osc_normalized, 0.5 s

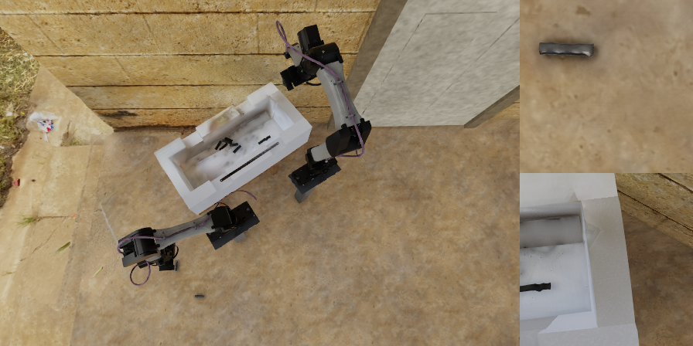R 270 -261 748, 45 -3 -89, -4 -100 1, 87. L 71 548 158, 3 8 -100, 88 -48 -1, 82. Camera -211 201 1585, 27 -17 -95, -54 -84 0

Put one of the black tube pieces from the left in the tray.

[0.000, 0.000, 0.000, 0.000, 0.000, 0.000, -0.95, -0.101, 0.098, -0.307, 0.050, -0.049, -0.008, -0.85]
